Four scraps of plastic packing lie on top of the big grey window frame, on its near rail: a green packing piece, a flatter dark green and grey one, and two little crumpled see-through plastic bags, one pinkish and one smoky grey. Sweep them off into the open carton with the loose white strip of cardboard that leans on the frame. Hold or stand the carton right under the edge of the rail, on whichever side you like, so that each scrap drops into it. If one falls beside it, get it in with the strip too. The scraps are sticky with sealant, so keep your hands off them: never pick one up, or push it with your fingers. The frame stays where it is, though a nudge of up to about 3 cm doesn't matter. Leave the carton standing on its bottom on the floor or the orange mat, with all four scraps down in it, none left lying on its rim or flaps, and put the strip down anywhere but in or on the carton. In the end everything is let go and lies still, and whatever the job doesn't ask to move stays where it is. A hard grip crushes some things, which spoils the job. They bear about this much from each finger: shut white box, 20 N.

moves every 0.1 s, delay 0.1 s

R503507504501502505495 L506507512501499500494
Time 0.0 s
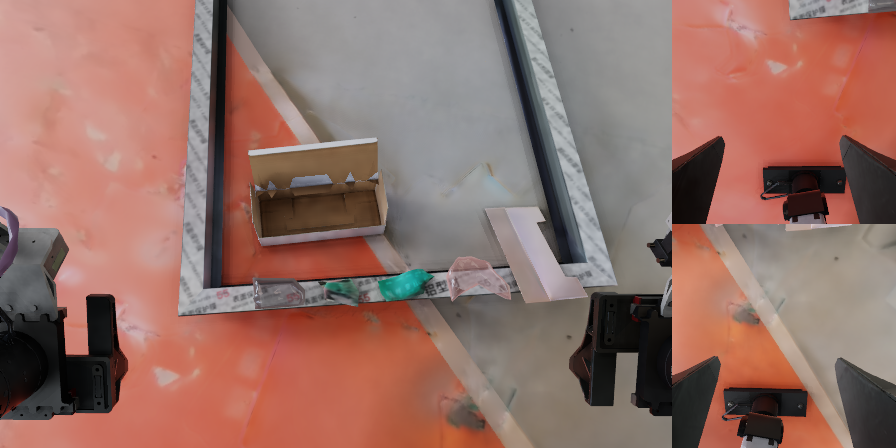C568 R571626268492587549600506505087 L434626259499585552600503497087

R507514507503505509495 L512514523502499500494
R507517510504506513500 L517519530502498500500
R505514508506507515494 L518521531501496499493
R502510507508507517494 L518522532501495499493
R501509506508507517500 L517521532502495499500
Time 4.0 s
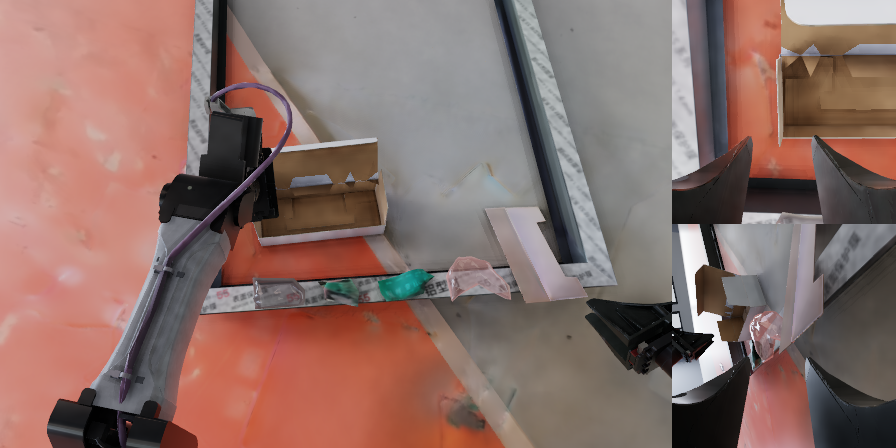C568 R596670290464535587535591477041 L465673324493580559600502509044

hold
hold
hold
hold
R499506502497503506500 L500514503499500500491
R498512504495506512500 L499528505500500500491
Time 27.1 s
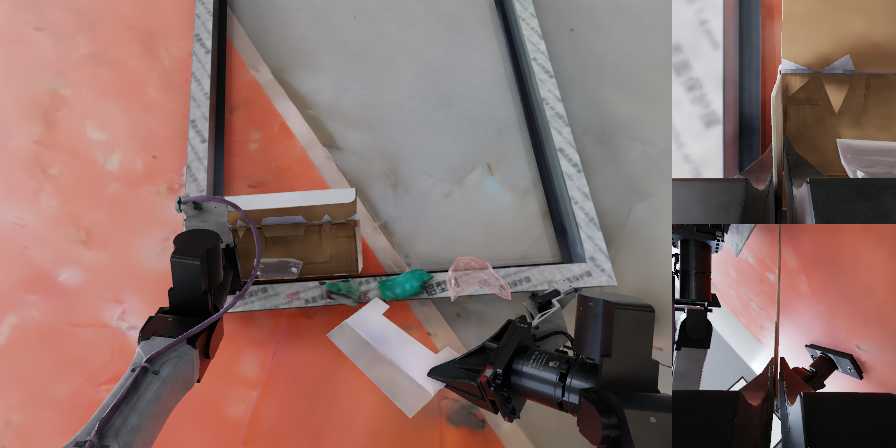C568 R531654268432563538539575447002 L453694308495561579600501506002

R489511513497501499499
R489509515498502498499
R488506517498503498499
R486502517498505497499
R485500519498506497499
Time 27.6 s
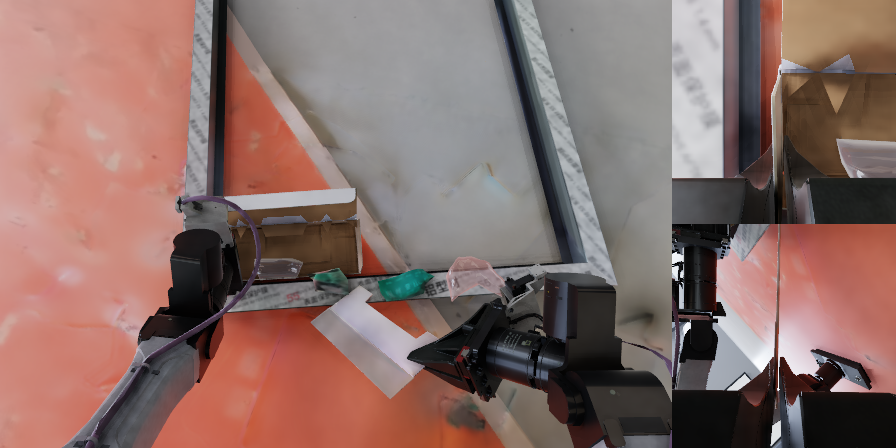C568 R525657273430561537538576447002 L453694308495561579600501506002

R484497522498508496499
R485496524499510496499
R486493527499512496499
R487490530499514496499
R488487535500515496499
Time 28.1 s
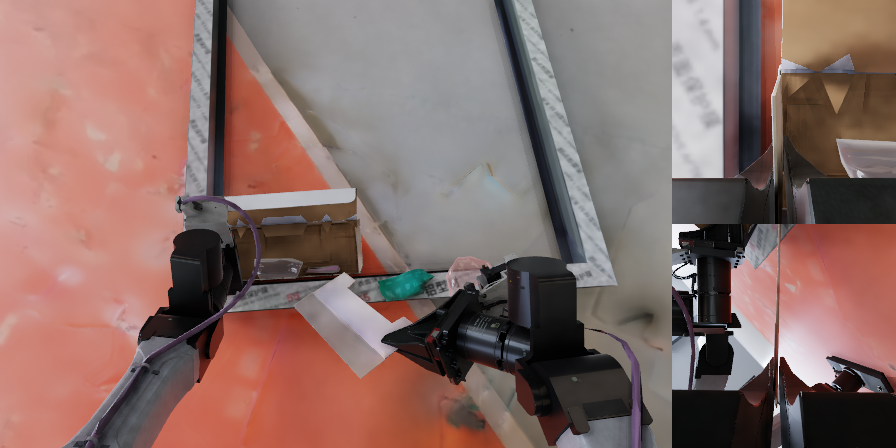C568 R517656279432562539534574443002 L453694308495561579600501506002

R490484539501515496499
R497469516502514496499
R504453492502512497499
R512451475504510498499
R517451472509509499499
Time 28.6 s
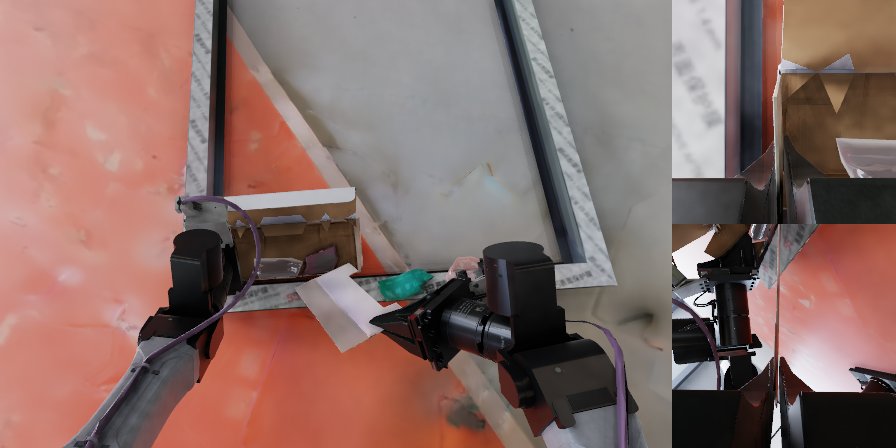C568 R516652281440567543530569434002 L453694308494561579600501506002

R521461470509508499499
R525481467505508498499
R529496466502509497499
R531501469501509497499
R525499478502507498499
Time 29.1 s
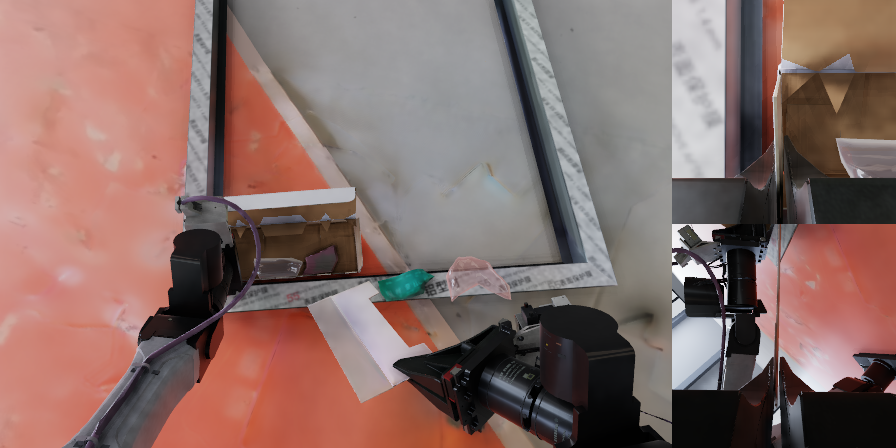C568 R522641266442563551524573437002 L453694308494561579600501506002

R521498482503506498499
R518500483503504497499
R516500481502503498499
R514498484503503498499
R512498486503502498499
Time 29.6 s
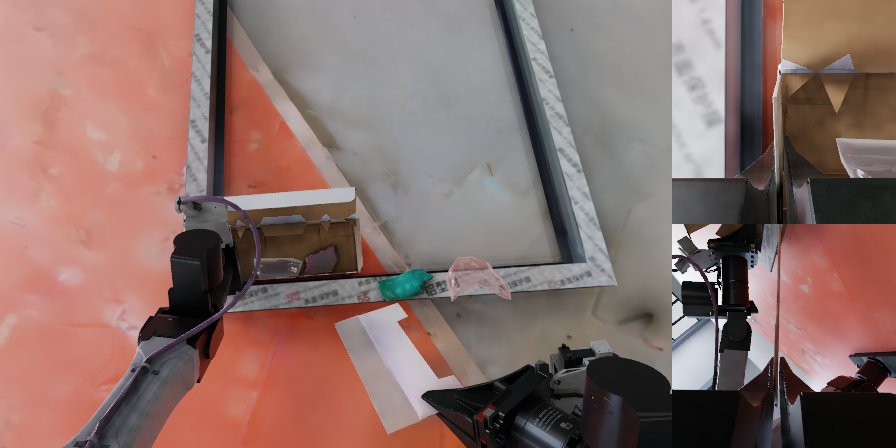C568 R529641258446563555521574436002 L453694308494561579600501506002

R510499488502502498499
R509499489
R509499490
R509499490
R508499490502501499499
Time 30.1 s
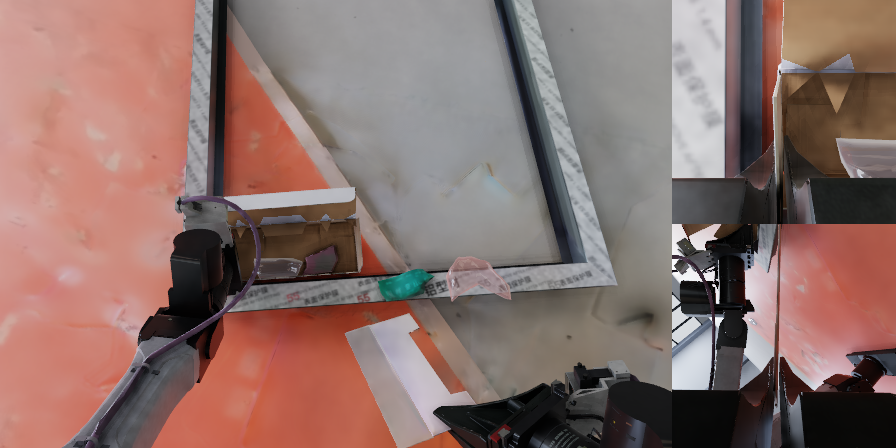C568 R533641254448564557519574435002 L453694308494561579600501506002

R506499492
R504498494
R503499495
R503499496
R503499496
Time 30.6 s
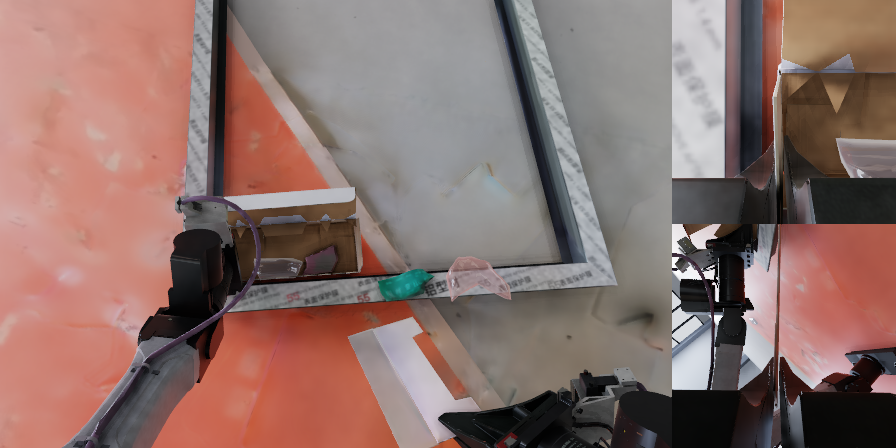C568 R533641253447563557519574436002 L453694308494561579600501506002

R503499496
R503499498
R503500499
R502501500
hold
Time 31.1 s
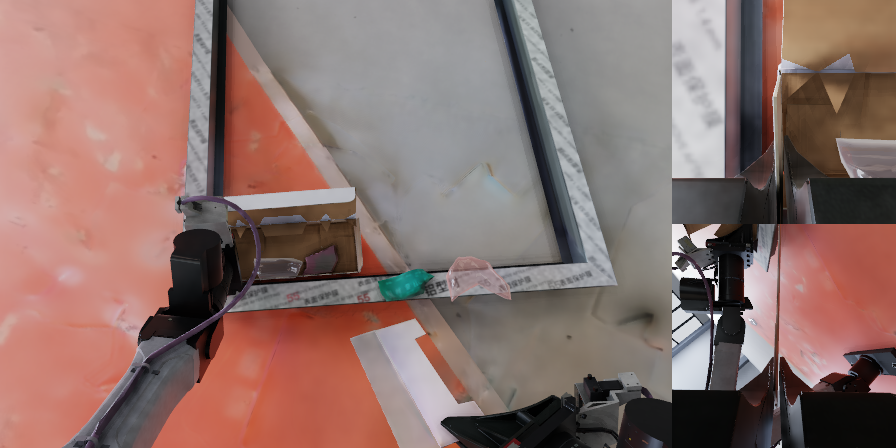C568 R534641252448563558519575436002 L453694308494561579600501506002

hold
hold
R507508501500502500499 L503496506
R514515501499504500499 L507491513498500499500
R515517501499504500499 L521489517
R512514501500502501499 L533488522
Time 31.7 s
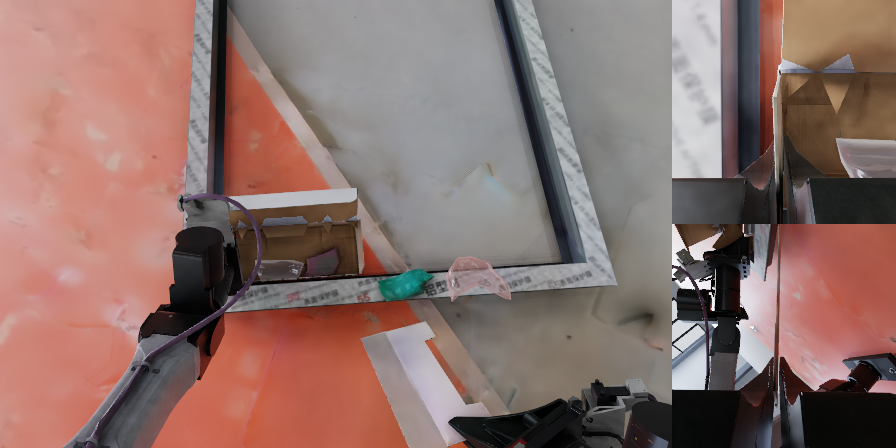C568 R538645252452565559517573434002 L455691310496562578600500505002

R509512500501501501499 L540499518
R509511501502501502499 L539510511498498500500
R509510501502501502499 L536512509498496501500
R509510502502501502499 L535510509498495501500
R507508505502501501499 L536508510499495501500
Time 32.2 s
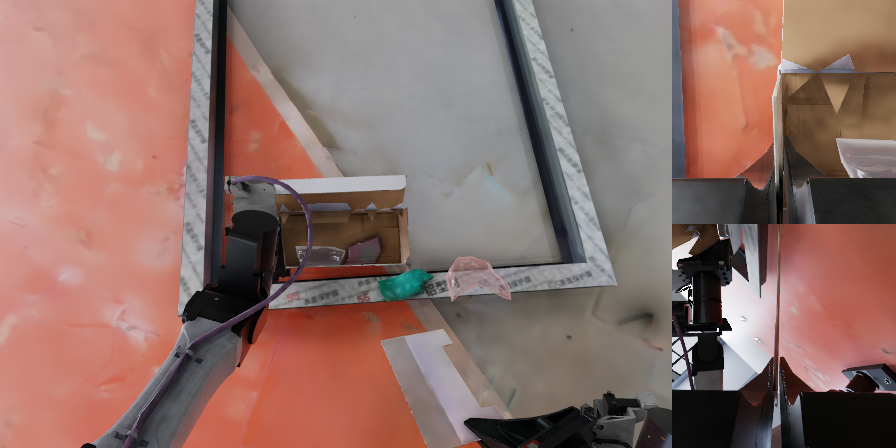C568 R544652252455566560512572431002 L474689313500562579600499501002

R505506508 L536507510499495501500
R504505509502500502499 L535508510499495501500
R502503511 L534509509499495501500
R500502510 L530510509499495501500
R498499510 L525511508499494502500
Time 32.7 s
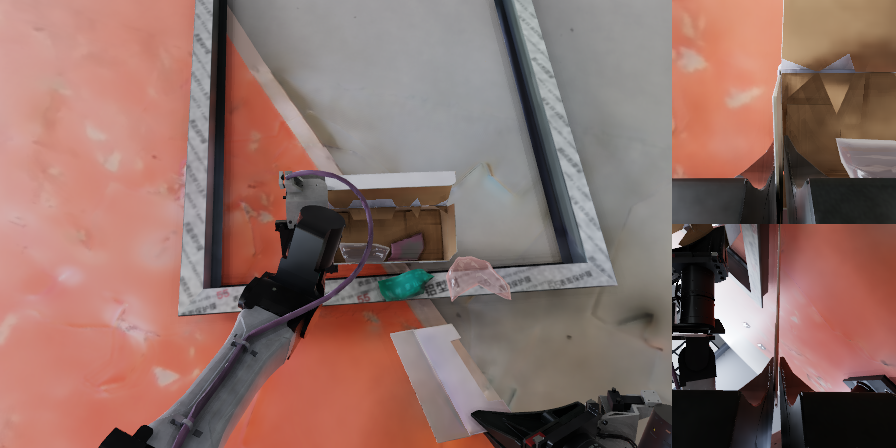C568 R546655254456565562511573432002 L492688314500562578600498501002

R498499509 L519511507500495502500
R497498508 L512511507500495502500
R497497508 L508513504500495502500
R496497508 L505514503500496502500
R497496509 L505515501500496502500
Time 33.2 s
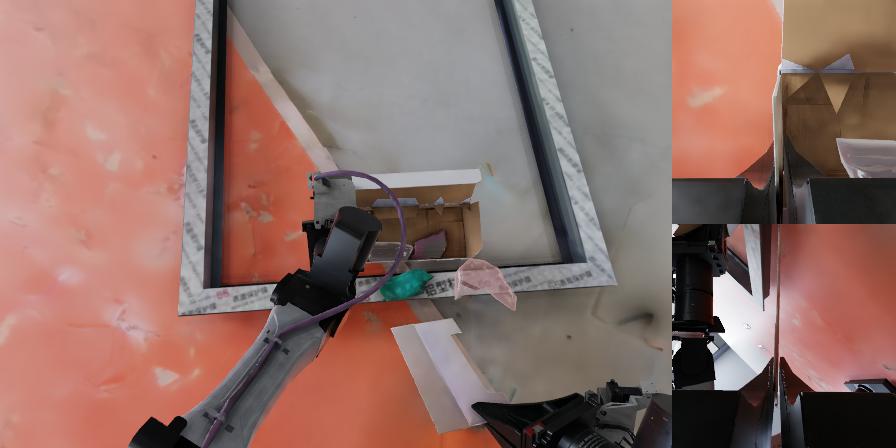C568 R547655256456565562511573432002 L499689314499561579600498503002

R496496508 L505516501500497502500
R496495508 L504518500499497503500
R496495508 L503520499499497503500
R496495509 L503522498498497503500
R496494508 L501521499498497503500
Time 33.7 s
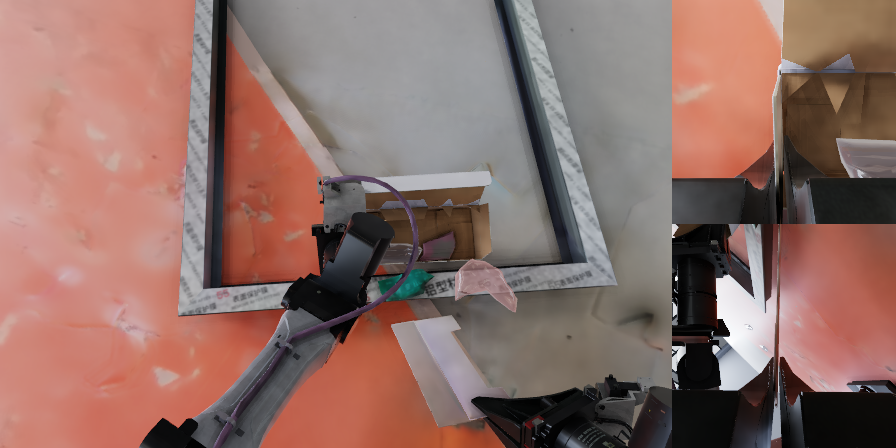C568 R547656258456565562510572432002 L503688313499559580600497503002

R496494507 L498521499498497503500
R496493506 L496520500498497503500
R497493506 L495520500498497504500
R497493506 L494521499497497504500
R497493506 L495521499497497504500
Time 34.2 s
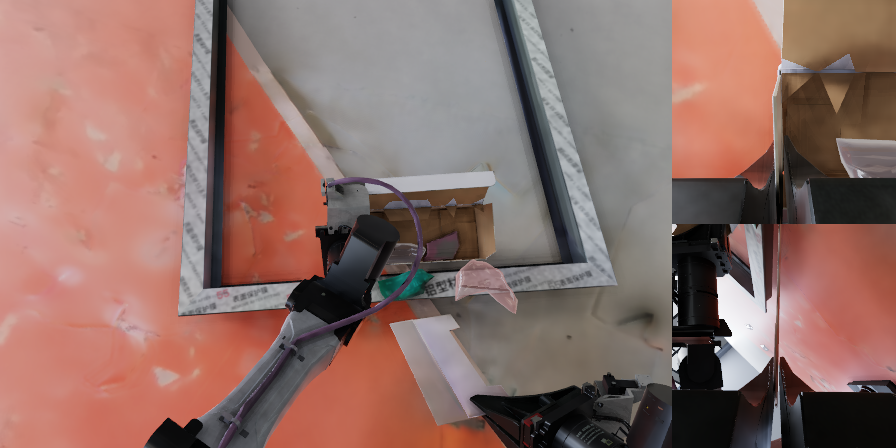C568 R547656258455565561510572431002 L503689313498559581600497504002

R497493505 L496517500497498503500
R499492504 L497509500
R500494503
R500497502 L499498501
L500498501
